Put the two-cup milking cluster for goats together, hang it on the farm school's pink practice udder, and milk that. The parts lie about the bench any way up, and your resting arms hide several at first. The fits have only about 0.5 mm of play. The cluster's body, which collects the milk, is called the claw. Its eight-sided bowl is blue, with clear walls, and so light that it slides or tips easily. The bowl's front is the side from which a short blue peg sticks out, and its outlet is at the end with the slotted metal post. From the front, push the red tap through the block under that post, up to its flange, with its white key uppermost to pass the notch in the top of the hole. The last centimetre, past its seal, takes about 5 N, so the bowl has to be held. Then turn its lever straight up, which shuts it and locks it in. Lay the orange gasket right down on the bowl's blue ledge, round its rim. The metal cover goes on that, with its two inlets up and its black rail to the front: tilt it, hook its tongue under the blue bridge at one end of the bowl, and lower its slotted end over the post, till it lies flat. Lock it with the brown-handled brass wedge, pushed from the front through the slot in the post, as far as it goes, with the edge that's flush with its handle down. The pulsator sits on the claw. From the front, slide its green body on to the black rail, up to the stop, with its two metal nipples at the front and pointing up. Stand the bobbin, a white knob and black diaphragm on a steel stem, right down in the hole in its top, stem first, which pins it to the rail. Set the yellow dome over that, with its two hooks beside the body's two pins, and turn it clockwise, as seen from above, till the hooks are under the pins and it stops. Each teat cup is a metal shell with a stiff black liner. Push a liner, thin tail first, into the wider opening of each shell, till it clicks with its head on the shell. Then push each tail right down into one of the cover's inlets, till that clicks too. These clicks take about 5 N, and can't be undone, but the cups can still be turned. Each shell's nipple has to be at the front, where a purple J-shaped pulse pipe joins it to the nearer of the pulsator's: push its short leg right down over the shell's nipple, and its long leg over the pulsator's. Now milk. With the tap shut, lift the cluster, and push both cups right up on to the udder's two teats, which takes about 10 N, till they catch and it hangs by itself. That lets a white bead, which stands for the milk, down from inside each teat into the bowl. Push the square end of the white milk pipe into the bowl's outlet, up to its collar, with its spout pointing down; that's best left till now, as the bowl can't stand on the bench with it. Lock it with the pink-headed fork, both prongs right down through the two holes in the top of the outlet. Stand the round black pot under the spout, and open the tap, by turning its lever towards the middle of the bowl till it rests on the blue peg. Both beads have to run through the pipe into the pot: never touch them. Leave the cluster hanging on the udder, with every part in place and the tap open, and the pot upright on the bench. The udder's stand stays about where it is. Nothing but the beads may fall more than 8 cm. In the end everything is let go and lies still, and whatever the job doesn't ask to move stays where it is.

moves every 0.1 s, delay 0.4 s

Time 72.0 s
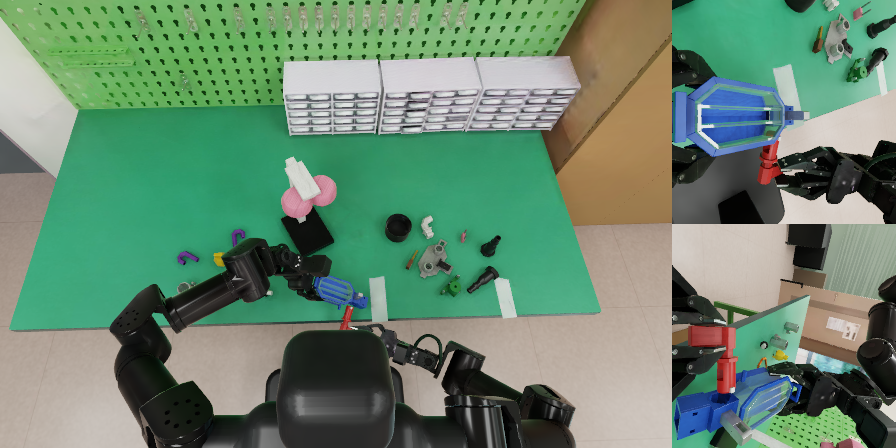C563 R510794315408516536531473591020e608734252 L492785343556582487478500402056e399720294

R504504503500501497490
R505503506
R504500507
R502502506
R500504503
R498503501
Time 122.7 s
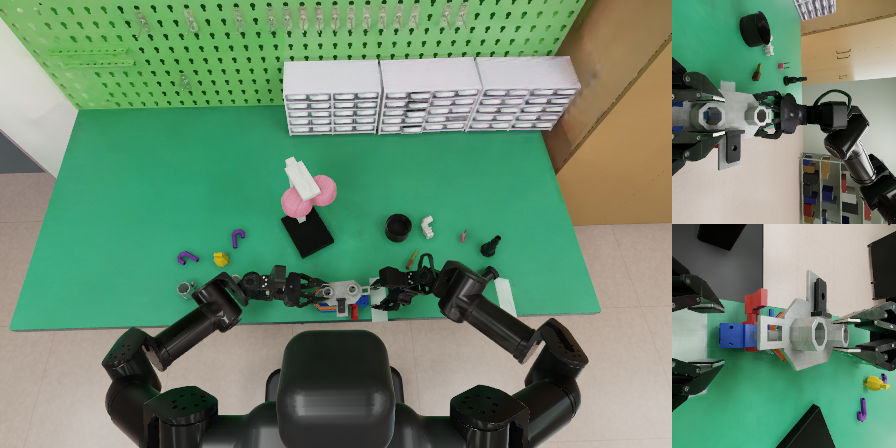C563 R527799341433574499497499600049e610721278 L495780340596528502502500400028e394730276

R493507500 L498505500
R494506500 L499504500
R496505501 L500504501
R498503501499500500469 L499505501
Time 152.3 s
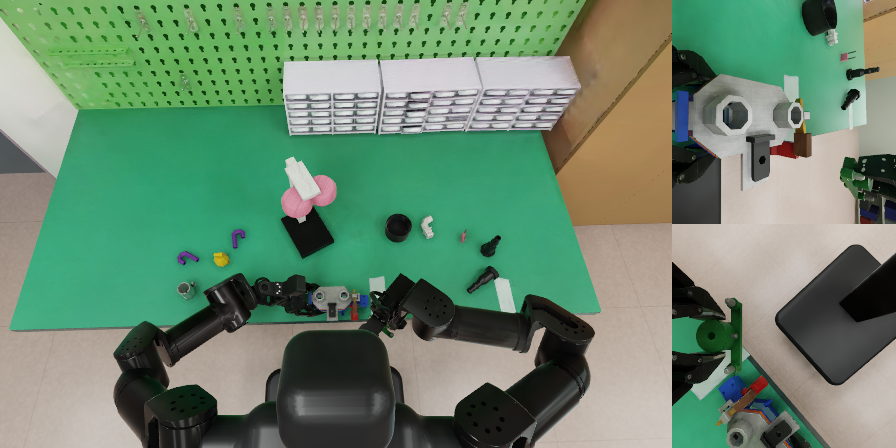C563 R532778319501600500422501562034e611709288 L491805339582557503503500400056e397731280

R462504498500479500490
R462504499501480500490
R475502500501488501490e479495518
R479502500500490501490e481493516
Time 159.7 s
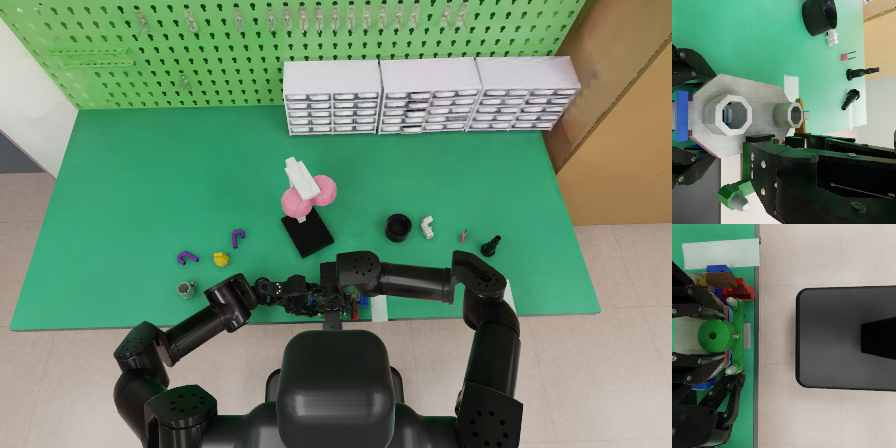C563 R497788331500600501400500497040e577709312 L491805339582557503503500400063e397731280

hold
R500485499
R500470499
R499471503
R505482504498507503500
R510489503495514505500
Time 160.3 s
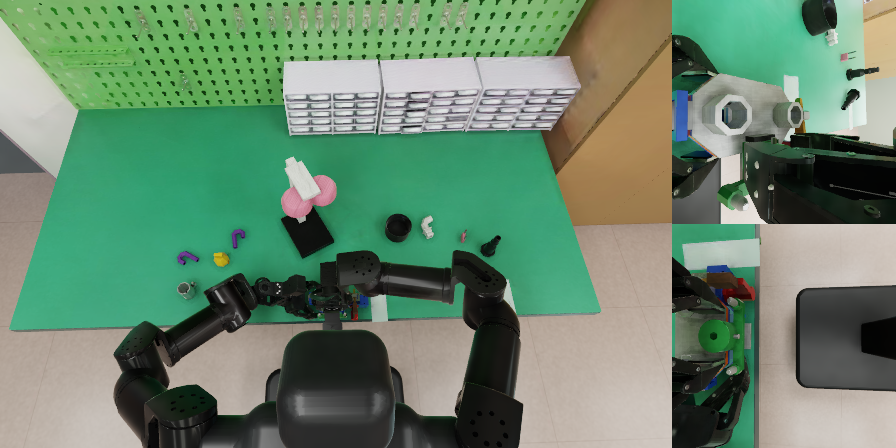C563 R497787331501600501400501497047e577709312 L491805339582557503503500400072e397731280

R514496505494517506500
R514501503494517507500
R515503502493518507500
R514502502493518506500
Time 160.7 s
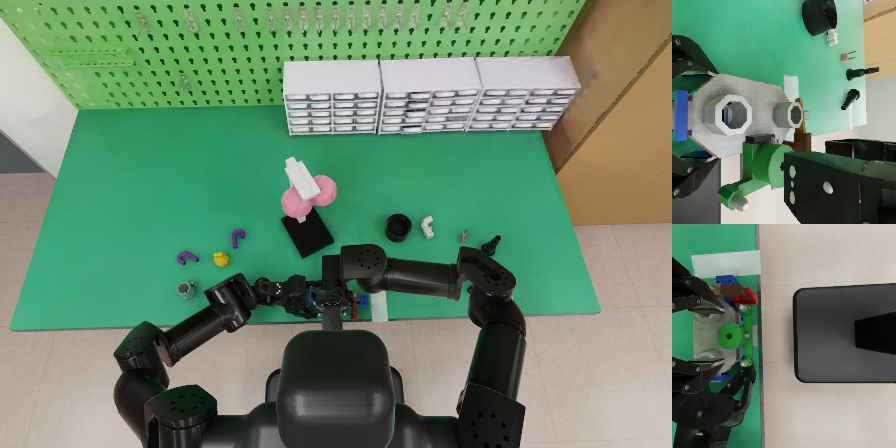C563 R498778331498600498400498503047e580706312 L491805339582557503503500400072e397731280

R514502503493517506500
R514501502493517507500
R515502503493518507500
R515502502493518507500
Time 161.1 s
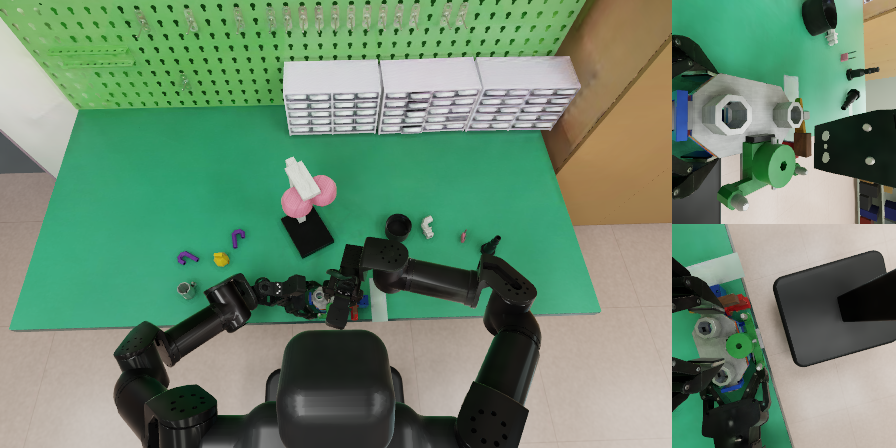C563 R503777333487599491405490528047e589708307 L491805339582557503503500400072e397731280

R514502502493516506500 L488492500
R513502502494515505500 L476483500
R509501502496511504500 L475483502
R510502501495511504500 L474487504504499506500
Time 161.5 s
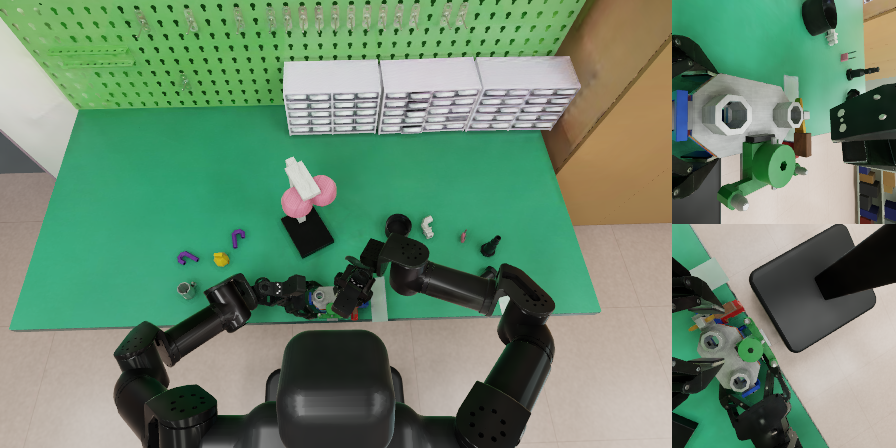C563 R508777335475596486416485552047e597709302 L491805339582557503503500400072e397731280

R511502502494514506500 L469490504507498512500
R510503501496511504500 L476492504505498509500
R511504501495512504506 L477494503506498510488
R510504501494515506506 L471497504509498515488
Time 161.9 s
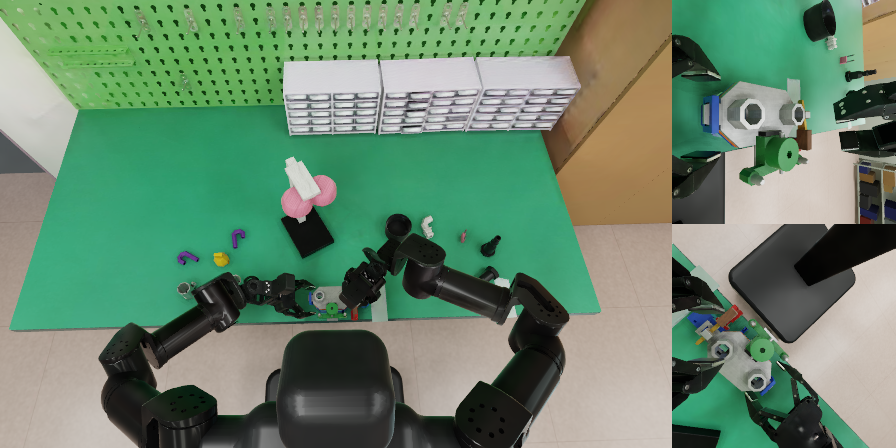C563 R512777336465592485428484568047e602710297 L483801339581559503504501400072e391727277

R515508503493517506500 L466494505510498517468
R515509502493517506500 L467494505510497517475
R516514503493518506500 L467494505510497517484
R516518503493518506500 L468494504510498517500
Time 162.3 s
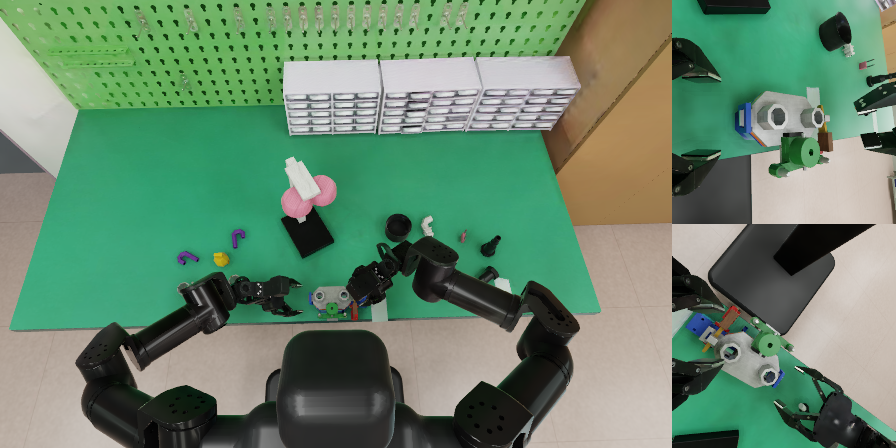C563 R515778337455588485443485581050e606711292 L472799340569571512506511401066e384720275

R516525502492517505500 L469494504510498516500
R514527501493515505500 L474495503508498513500
R511523500495511504500e501513486 L481497502506498510500
R509519499496508503500e499511489 L492498501503499505500
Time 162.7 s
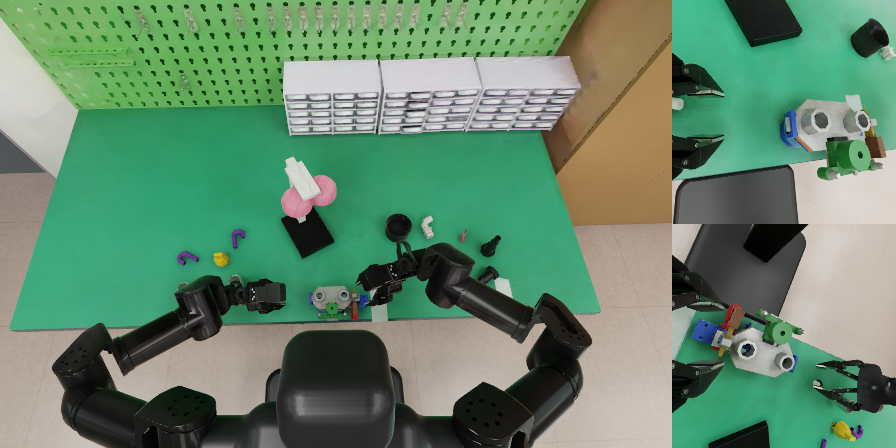C563 R519781339444582490466489593053e610713286 L457798342548584525505526404039e379712272

R506517499497506502500
R503515499497505502500
R502511500498504502500
R502509500498504501500
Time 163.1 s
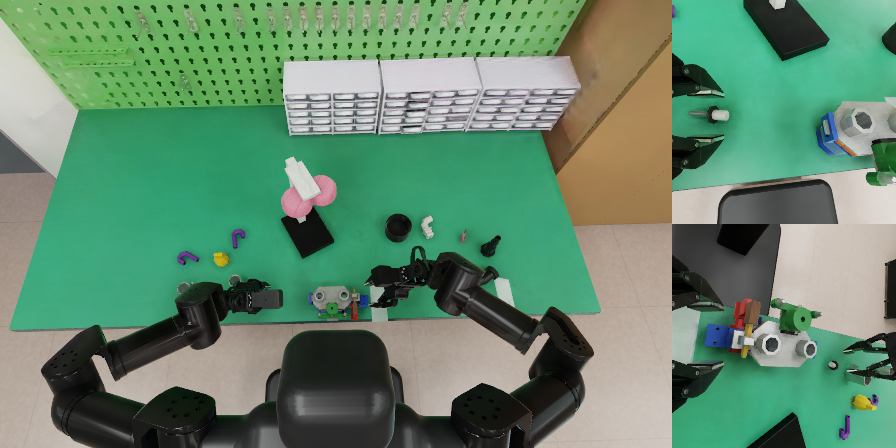C563 R524790340437578495485495599053e612716281 L448797343532588535503536407038e377709270

R502508500498504501500
R501508500499503502500
R502508500499503502500
R502507499499503501500
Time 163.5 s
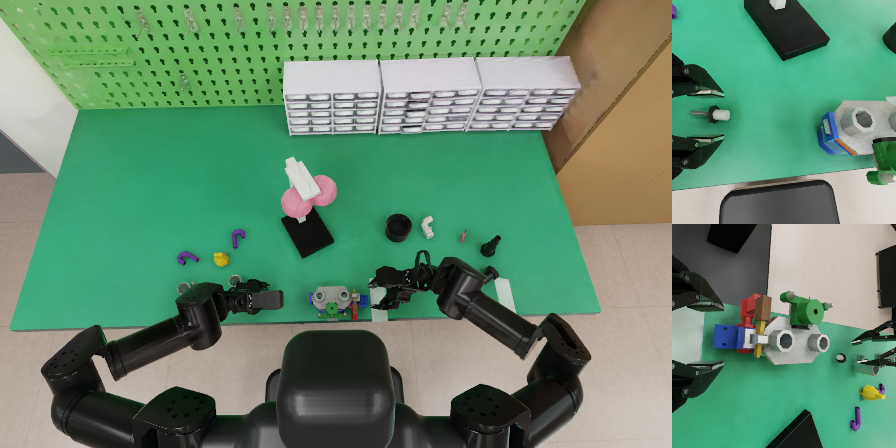C563 R526795340435576497492498600053e611719279 L448797343532588535502536407038e377709270

R501504500
R500502499
hold
hold
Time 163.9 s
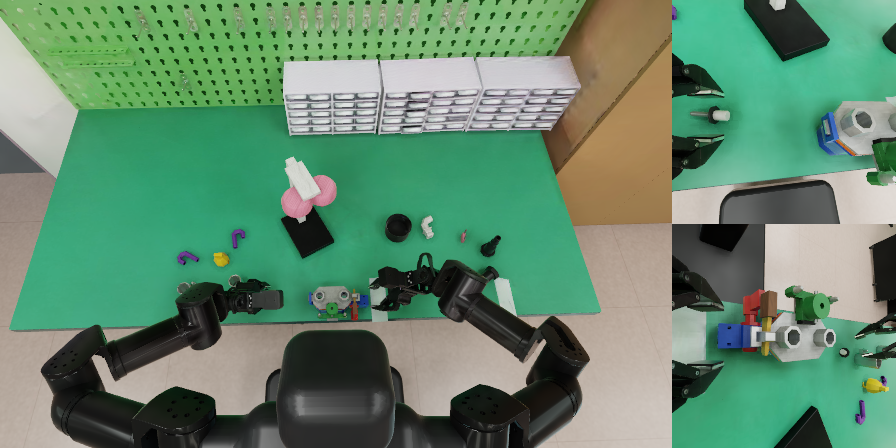C563 R527798341433575498497499600053e611720278 L448797343532588535502536407038e377709270

hold
L500500503493504501500
L501500505486507503500
L501497512485507504500
L503496512485508504500
L502497510492505502500
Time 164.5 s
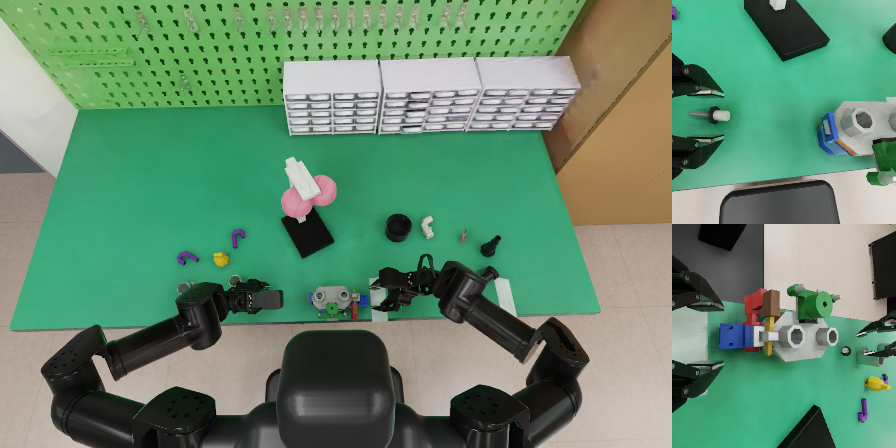C563 R527798340433575499497499600053e611720278 L448797342532589532501534406038e377709271

L502497509492505502500
L501500505486507503500
L503498508492505502500
L502498507
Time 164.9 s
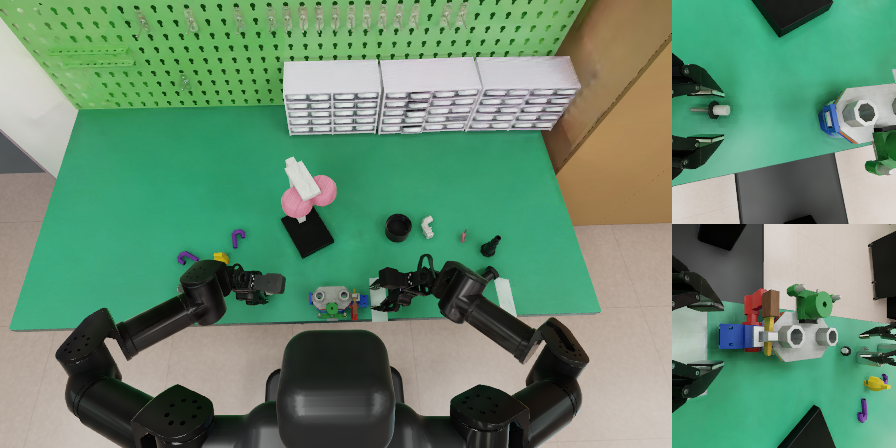C563 R527798340433575499498499600053e611720278 L448796345530595509490513401038e382710279

hold
hold
hold
R493507500 L503509499
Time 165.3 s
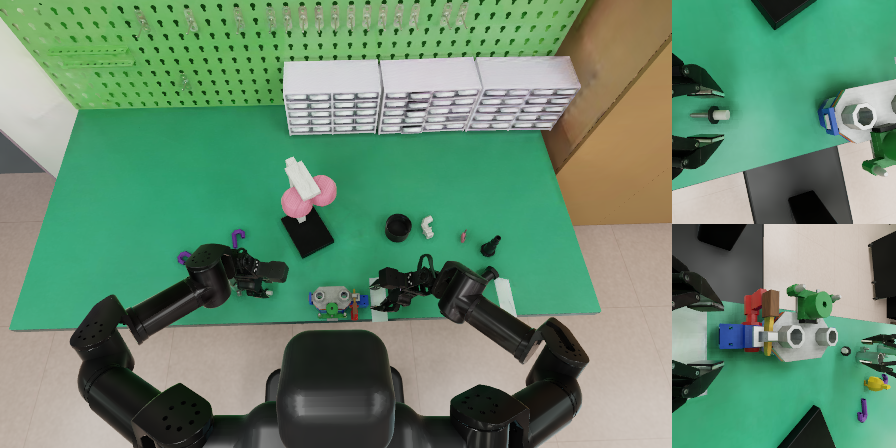C563 R527798340433575499498499600053e611720278 L448796347527596495483500401038e386711285

R488513500 L505515499
R487515498 L505516498
R489513498 L503512498
R491511499 L502509499
R493509499 L502508498
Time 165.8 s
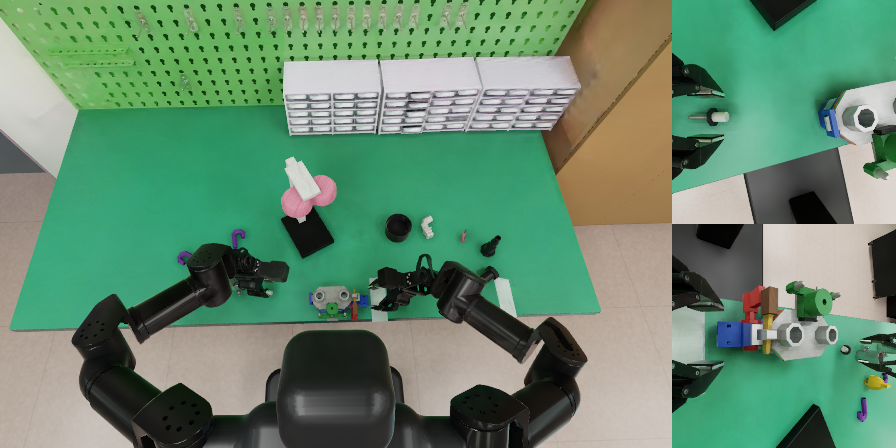C563 R525800341433574499498499600053e610721278 L449798347527596496483500402038e386711286

R495508499 L502507498
R497505499 L501504499
R499503499499500500465 L502505499
R501502499499500500465 L502507499
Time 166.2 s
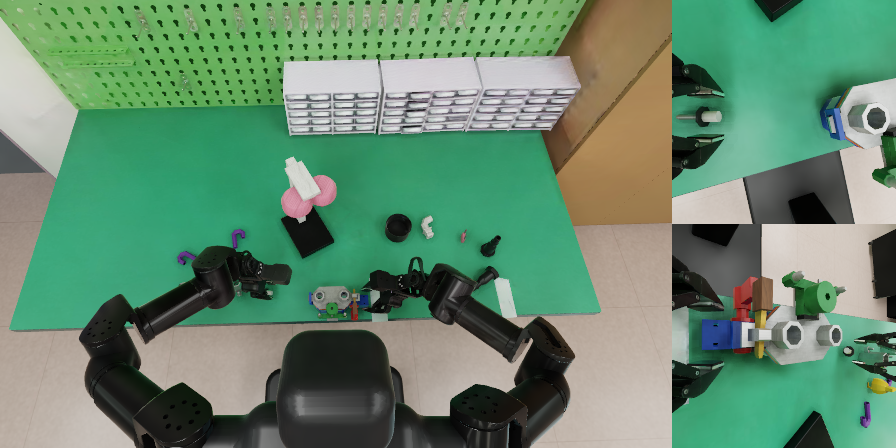C563 R521804341433574499498499600053e607724280 L450802347527596495483500402038e388713287

R501501499500500500475 L503509498
R500501499500500500487 L502507498
R501501499500500500487 L501504499499500500462
R501501499500500500487 L500502499500500500462
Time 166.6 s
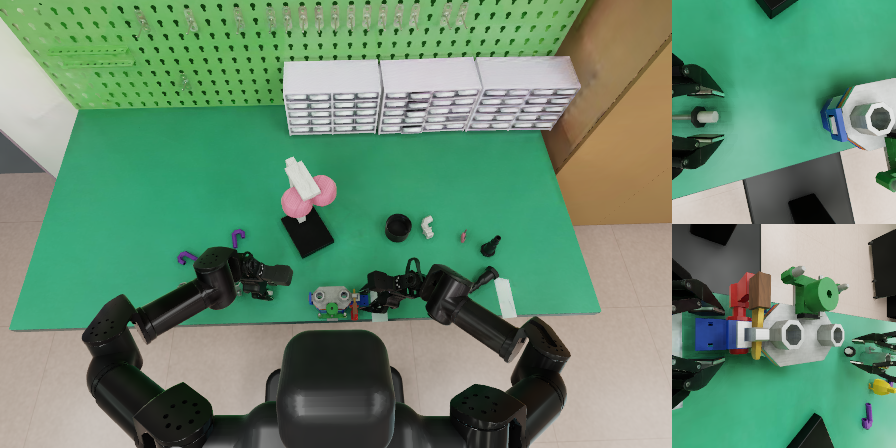C563 R520805341433574499498500600038e605725280 L450803347527596495483500402038e389714287

L501501499500500500474
L501501499500500500489
L500501499500500500489
L500501499500500500489
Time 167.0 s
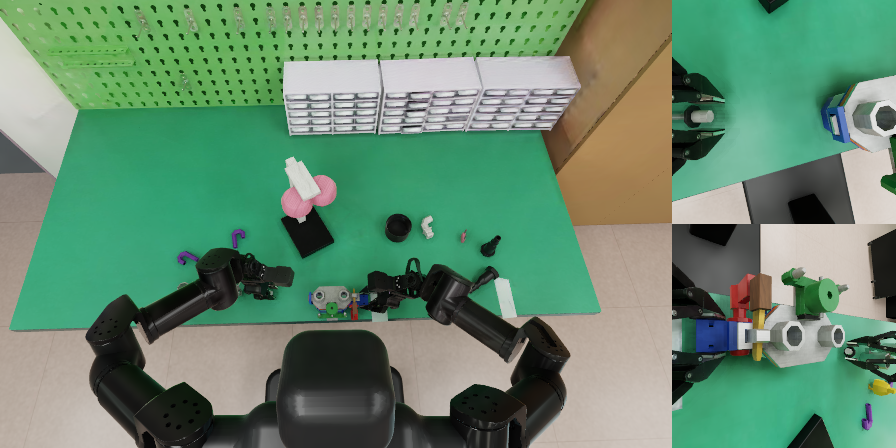C563 R520805340433574499498500600032e605725280 L451805347527596495483500402019e389715287

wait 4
L501481499499500499490
L502461499
L512459500498502491490
L522469497497503483490
L522479493495503481490
L521481492495502482490
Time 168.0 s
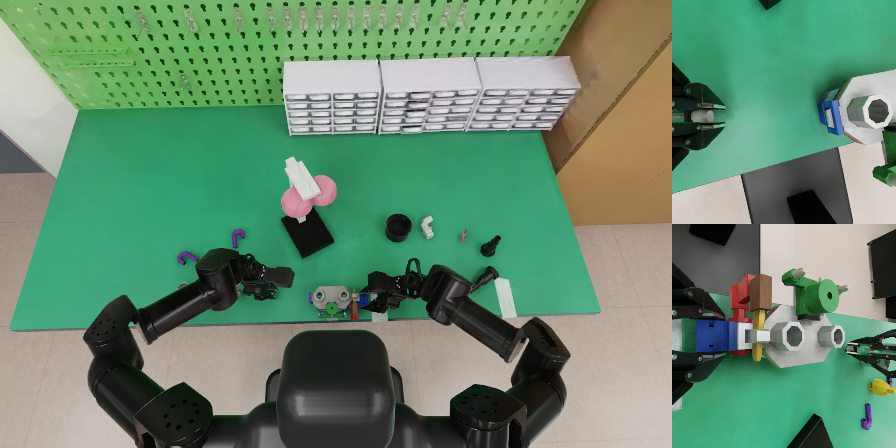C563 R520805340433574499498499600032e605725280 L451802345527596493482498402012e388714287

L521482492495501482490
L522482492495501481490
L521483492496499481490
L522483492496498481490
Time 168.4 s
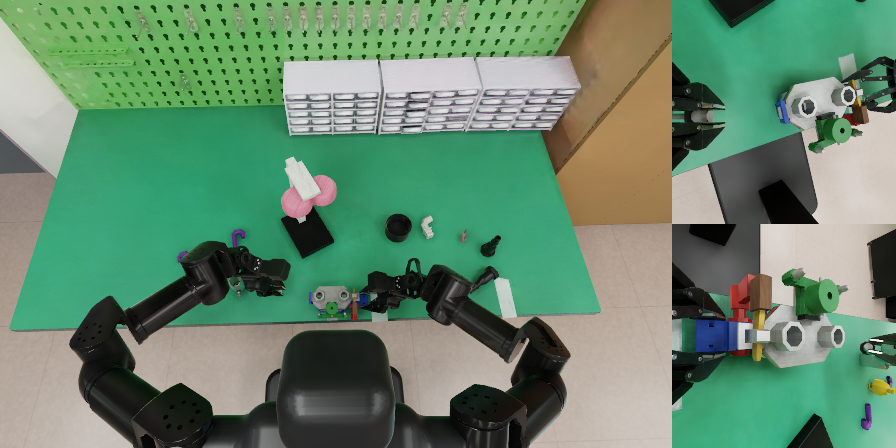C563 R520805340433574499498499600032e605725280 L460790342548587487477498403012e386712285

L521483491496498482490
L522483492497497482490
L523483492497496481490e503515489
L523483491497495481490e504517488
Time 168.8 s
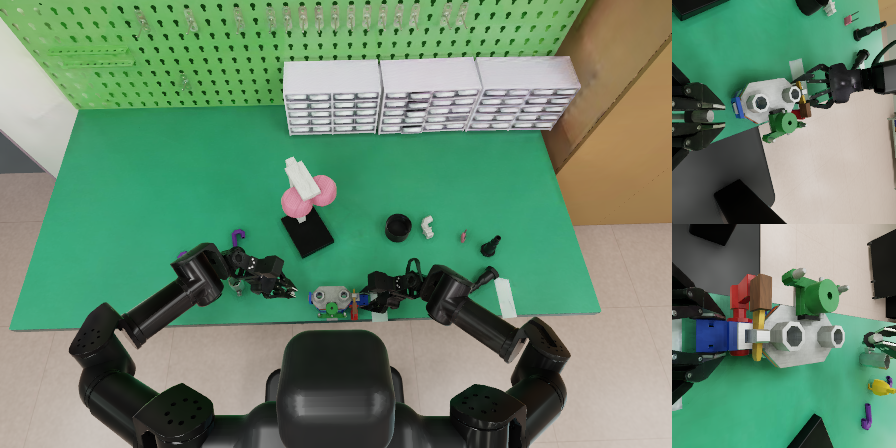C563 R520805340433574499498499600032e605725280 L470782339570569482476498403012e385714282

L523484491497494481490
L523483490497494481490
L522483490497493482490
L522484491497492482490
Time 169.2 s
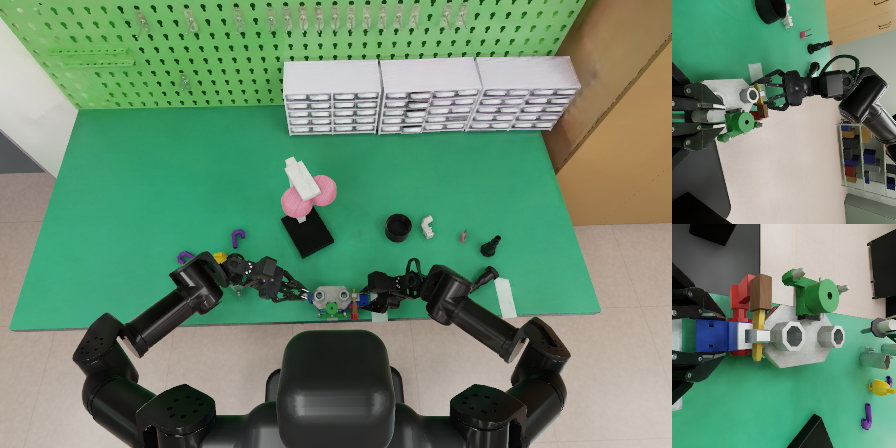C563 R520805340433574499498499600032e605725280 L480775335587547483481500402012e386718279

L523484490498491482490
L523485490498491483490
L514495492498495489490
L506504496499498495490
